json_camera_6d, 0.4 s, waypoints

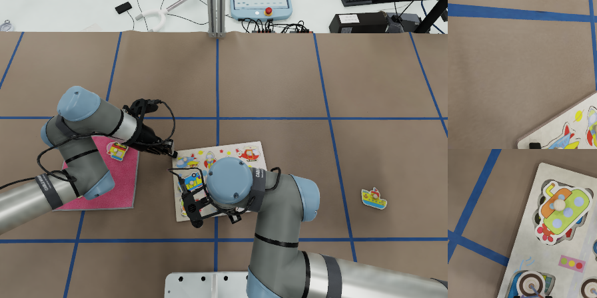R 4 155 655, -1 34 94, -42 -85 31, 29. L -161 17 709, 51 37 77, 85 -6 -53, 0. Camera 692, 1 -35 -94
{"right": {"position": [0.004, 0.155, 0.655], "rotation": [-0.907, 0.392, -0.153, -0.420, -0.854, 0.308], "gripper": 0.029}, "left": {"position": [-0.161, 0.017, 0.709], "rotation": [0.153, -0.925, 0.347, 0.845, -0.059, -0.531], "gripper": 0.000}}

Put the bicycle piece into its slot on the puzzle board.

{"right": {"position": [0.004, 0.157, 0.659], "rotation": [-0.907, 0.393, -0.153, -0.422, -0.853, 0.308], "gripper": 0.000}, "left": {"position": [-0.161, 0.017, 0.709], "rotation": [0.154, -0.925, 0.347, 0.846, -0.059, -0.531], "gripper": 0.000}}
